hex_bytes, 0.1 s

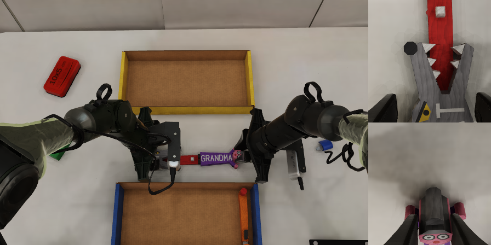R 114 824 276, -43 90 0, -1 -1 -100, 24. L -78 819 277, 30 95 1, 1 0 -100, 62. Camera 857, -2 92 40, 100 2 0

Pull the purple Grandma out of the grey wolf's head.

800800800800800800FFF8058037D78008008005E7
